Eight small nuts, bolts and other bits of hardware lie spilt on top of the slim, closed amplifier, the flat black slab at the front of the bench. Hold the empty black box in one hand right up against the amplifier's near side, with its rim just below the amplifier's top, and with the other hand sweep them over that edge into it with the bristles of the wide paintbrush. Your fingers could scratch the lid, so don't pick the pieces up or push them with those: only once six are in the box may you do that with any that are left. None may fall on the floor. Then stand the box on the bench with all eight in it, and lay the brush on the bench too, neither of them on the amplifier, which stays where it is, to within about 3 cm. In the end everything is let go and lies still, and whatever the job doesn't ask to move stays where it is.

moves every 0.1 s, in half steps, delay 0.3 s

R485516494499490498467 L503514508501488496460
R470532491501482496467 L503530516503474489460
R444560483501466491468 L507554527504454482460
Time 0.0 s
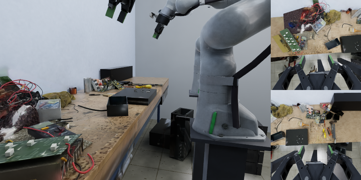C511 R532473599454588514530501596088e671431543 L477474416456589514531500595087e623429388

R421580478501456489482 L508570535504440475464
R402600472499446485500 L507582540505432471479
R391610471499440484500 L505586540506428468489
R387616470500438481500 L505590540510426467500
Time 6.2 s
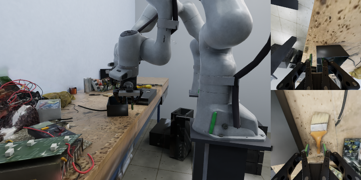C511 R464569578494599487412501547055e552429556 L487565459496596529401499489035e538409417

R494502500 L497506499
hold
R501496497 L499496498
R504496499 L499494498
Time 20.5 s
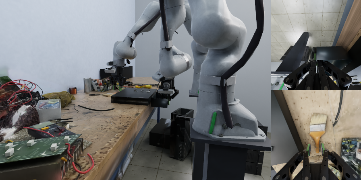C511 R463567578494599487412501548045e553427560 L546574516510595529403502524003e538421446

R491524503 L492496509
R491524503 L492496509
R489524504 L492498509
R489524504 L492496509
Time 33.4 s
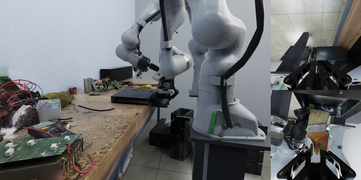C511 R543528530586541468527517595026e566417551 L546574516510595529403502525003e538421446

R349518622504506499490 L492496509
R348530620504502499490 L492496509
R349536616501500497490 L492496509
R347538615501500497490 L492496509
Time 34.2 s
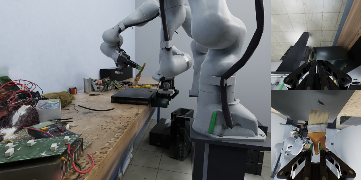C511 R503527558579545459539515591026e546436560 L546574516510595529403502525003e538421446

R491526499496494499490 L492496509
R494522502496496499490 L492496509
R494520506 L492496509
R494522506 L492496509
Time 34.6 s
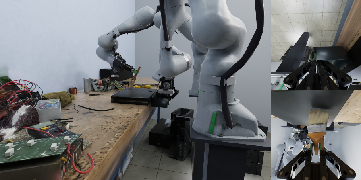C511 R500533560581543460538514591026e540445563 L546574516510595529403502525003e538421446

R494526506 L492496509
R494532506496496499490 L492496509
R500500500500500500490 L492496509
L492496509
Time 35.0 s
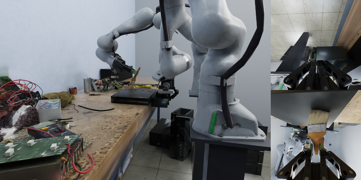C511 R500533560581543460538514591026e540446563 L546574516510595529403502525003e538421446

L492496509
L492498509
R504500501500496500490 L492496509
R511500501498492501490 L492496509
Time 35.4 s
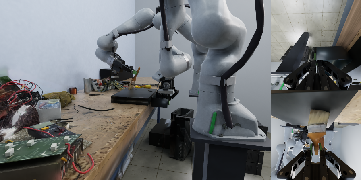C511 R500533560581542460538514592026e540446563 L546574516510595529403502525003e538421446

R523500494498492501490 L492496509
R538500487498492501490 L492496509
R561500480500492500490 L492496509
R580502473501492502490 L492496509
R594502471501492504490 L492496509
R604502469501494504490 L492496509
R609502472501492504490 L492496509
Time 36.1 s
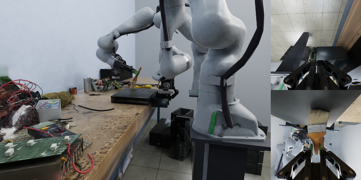C511 R505533556582541460537514592026e542442561 L546574516510595529403502525003e538421446

R612502475501492504490 L492496509
R611502478501492504490 L492496509
R609502478502492506490 L492496509
R609502478502492506490 L492496509
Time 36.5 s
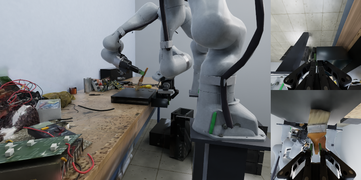C511 R517533549582540460537514592026e548433558 L546574516510595529403502525003e538421446

R607502479502492506490 L492496509
R607500479502492506490 L492496509
R606500477502492506490 L492496509
R605500480502492506490 L492496509
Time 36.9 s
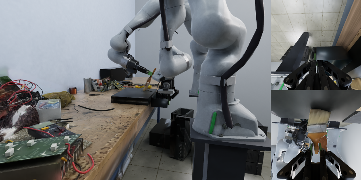C511 R528533544582540460537515592026e555426556 L546574516510595529403502525003e538421446

R606500481504494505490 L492498509
R593500488504494507490 L492498509
R580500492504496507490 L492496509
R559490499504496507490 L492496509
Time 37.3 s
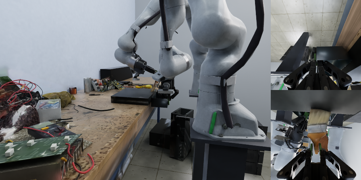C511 R541533539583539460537516592026e562419556 L546574516510595529403502525003e538421446

R543480502504496507490 L492496509
R516470509504494507490 L492496509
R492462515504494507490 L492496509
R468468530508492512490 L492496509
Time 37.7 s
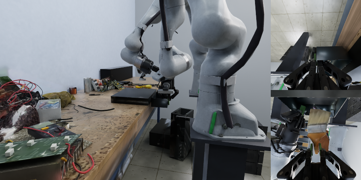C511 R550532537583539460537516592026e569415556 L546574516510595529403502525003e538421446

R451474544513490519490 L492496509
R420480565519488532490 L492496509
R396484581524486540490 L492496509
R383494603529486554490 L492496509
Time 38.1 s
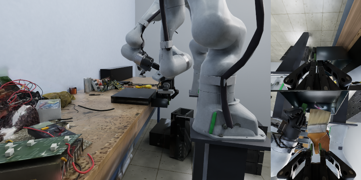C511 R546528538581544461536516592026e572413557 L546574516510595529403502525003e538421446

R379498618531484561490 L492496509
R396508630532484565490 L492496509
R413512637531484568490 L492496509
R432518637529482568490 L492496509
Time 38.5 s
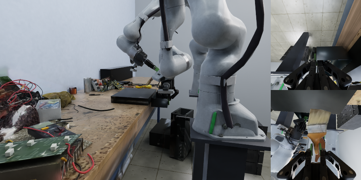C511 R530528549570565472528512595026e576411559 L546574516510595529403502525003e538421446

R448522634527482567490 L492496509
R465520615522480560490 L492496509
R476516599517480551490 L492496509
R490508565511482534490 L492496509
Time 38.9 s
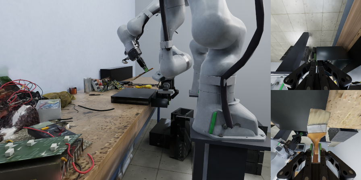C511 R515531569544589487521504598026e584407562 L546574516510595529403502525003e538421446

R499502536506486519490 L492496509
R504498518503486509490 L492496509
R503496514504486507490 L492496509
R501498515504486505490 L492496509
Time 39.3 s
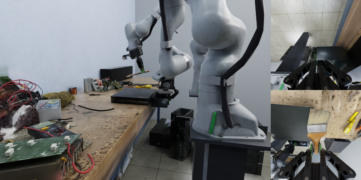C511 R512533579526596494518501598026e592405565 L546574516510595529403502525003e538421446

R503496514504488505490 L492496509
R503496509503490503490 L492496509
R504496505501494502490 L492496509
R503496503 L492496509
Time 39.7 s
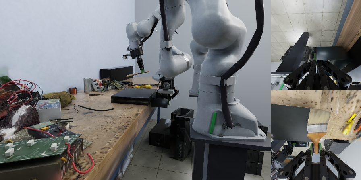C511 R511534580525597496515500599026e594405565 L546574516510595529403502525003e538421446

L492496509
L492496509
L492496509
L492496509
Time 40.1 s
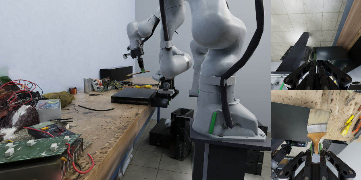C511 R512533581524597497512500599026e595404565 L546574516510595529403502525003e538421446

L492496509
L492496509
R478504499501486502490 L500492506
R460506499500474506490 L509488503
R431510496499454511490 L513462500
R408514497499442511490 L515436495
R391520496499434511490 L513406481
